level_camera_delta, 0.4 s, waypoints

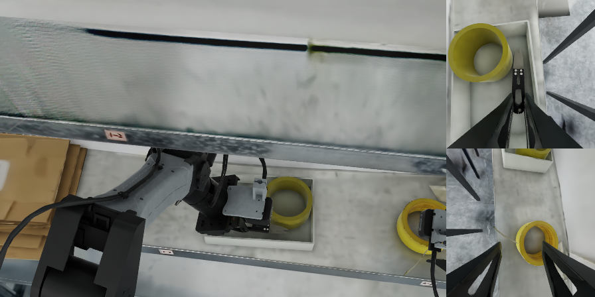R 322 823 309, -46 83 32, 19 -26 95, 64. L -4 857 366, 52 85 -6, -19 5 -98, 20. Camera 899, -4 85 52, 100 5 0

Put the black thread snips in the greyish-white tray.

R500500500500500500501 L511503499500500500493
